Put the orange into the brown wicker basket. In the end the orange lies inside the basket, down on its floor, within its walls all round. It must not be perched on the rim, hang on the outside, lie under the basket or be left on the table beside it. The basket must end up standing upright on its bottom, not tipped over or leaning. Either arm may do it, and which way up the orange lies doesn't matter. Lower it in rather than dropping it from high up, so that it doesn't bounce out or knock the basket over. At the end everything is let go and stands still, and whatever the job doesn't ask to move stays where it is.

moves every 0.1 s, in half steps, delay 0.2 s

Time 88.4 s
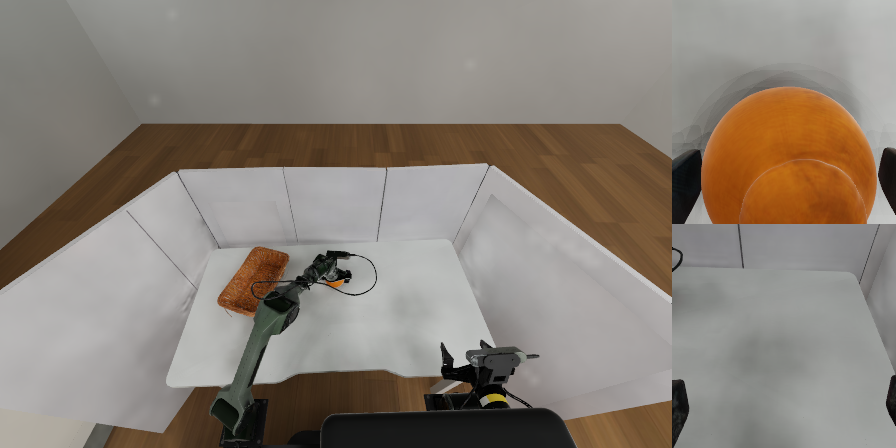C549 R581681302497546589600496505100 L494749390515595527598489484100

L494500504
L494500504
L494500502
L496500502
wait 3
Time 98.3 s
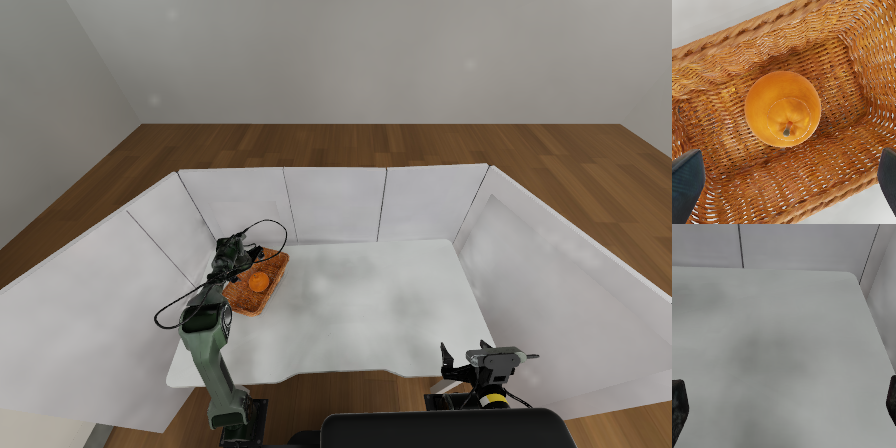C549 R581681302497546589600496505100 L411713379496597524567485573099

hold
hold
hold
hold
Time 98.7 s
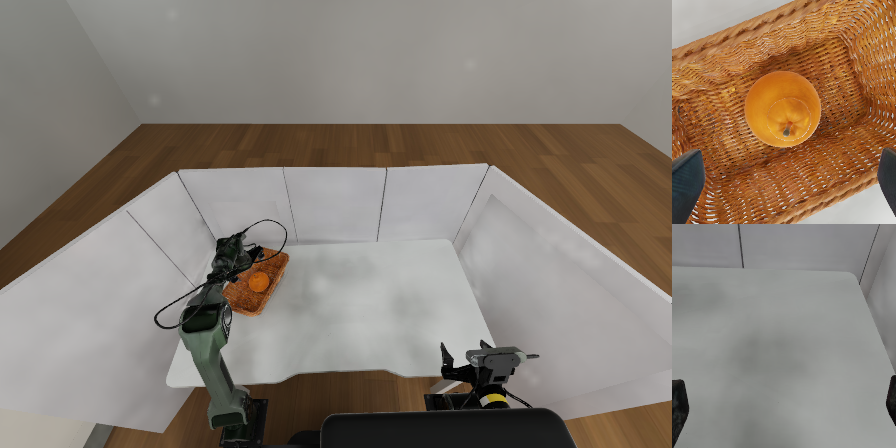C549 R581681302497546589600496505100 L411713379496597524567485573099

hold
hold
hold
hold
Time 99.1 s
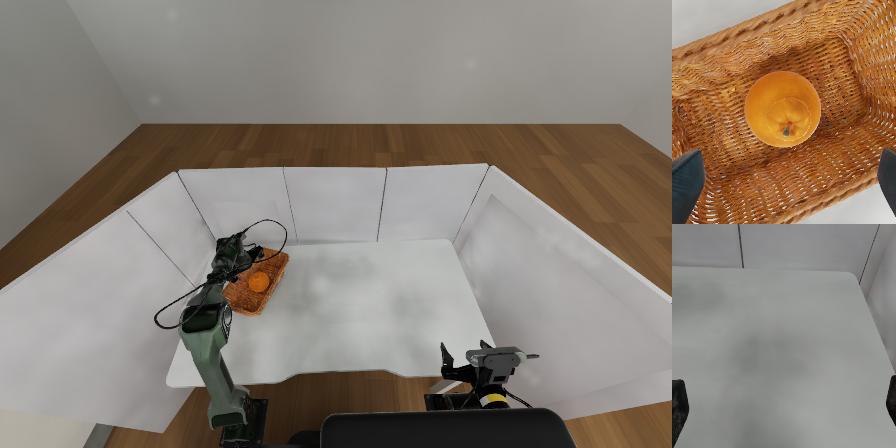C549 R581681302497546589600496505100 L411713379496597524567485573099

done
